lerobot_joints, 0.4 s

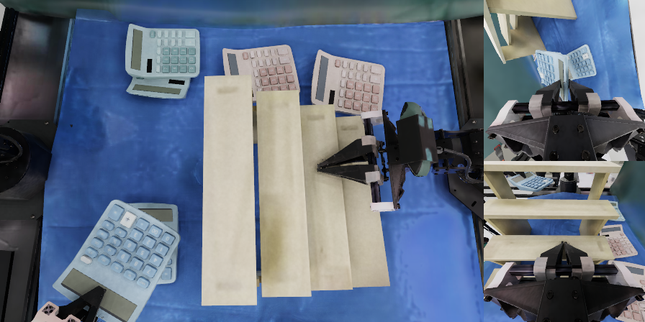R joints 2 -12 68 3 -31 -1, -17 -116 129, -2 92 -40, 100 3 1, 0. L joints -65 11 12 34 98 -41, -223 231 171, 65 -30 -70, -61 35 -71, 16. Camera -142 5 680, 24 4 -97, 1 -100 -4
{"right_j1.pos": 2.1, "right_j2.pos": -12.3, "right_j3.pos": 68.1, "right_j4.pos": 2.7, "right_j5.pos": -30.5, "right_j6.pos": -1.4, "right_grip.pos": 0, "left_j1.pos": -64.5, "left_j2.pos": 10.8, "left_j3.pos": 11.6, "left_j4.pos": 34.1, "left_j5.pos": 98.0, "left_j6.pos": -40.9, "left_grip.pos": 23}

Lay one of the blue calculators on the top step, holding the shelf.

{"right_j1.pos": 2.4, "right_j2.pos": -12.2, "right_j3.pos": 68.4, "right_j4.pos": 2.5, "right_j5.pos": -29.6, "right_j6.pos": -1.2, "right_grip.pos": 0, "left_j1.pos": -67.1, "left_j2.pos": -5.8, "left_j3.pos": 14.0, "left_j4.pos": 42.4, "left_j5.pos": 98.9, "left_j6.pos": -20.2, "left_grip.pos": 0}
